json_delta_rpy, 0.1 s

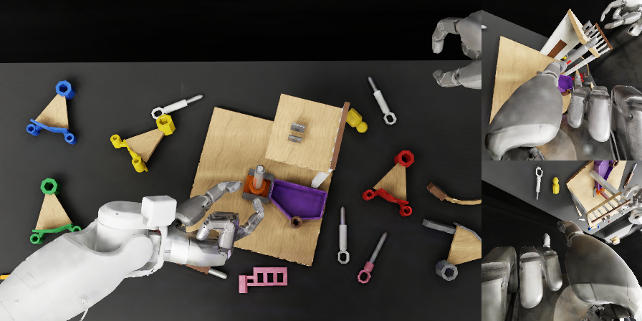R 583 -269 250, 2 26 -97, -100 5 0, 30, tips -50 -75 196, -46 -113 196, -26 -77 96, -8 -80 90, 10 -86 79. L 385 26 141, 76 -65 2, -65 -76 -3, 30, tips -48 76 194, -46 114 194, -25 79 99, -6 81 93, 14 87 84. Camera 260 33 1030, 20 0 -98, 2 -100 0

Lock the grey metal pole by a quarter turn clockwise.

{"right": {"grip": 0.33}, "left": {"position": {"x": -3.8, "y": 2.2, "z": 9.7}, "grip": 0.33}}
